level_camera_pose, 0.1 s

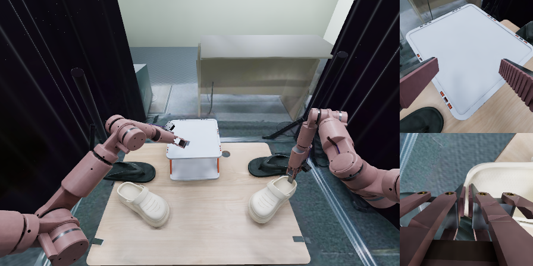R 405 725 485, 6 99 -10, -81 -1 -59, 4. L -83 563 579, 44 70 56, 79 0 -61, 81. Base. Camera 789, 0 68 74, 100 0 0
R601681371506599490419499441004 L479641395544570556579500439081 B500500500

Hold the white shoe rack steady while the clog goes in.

R601679371506599490419499441000
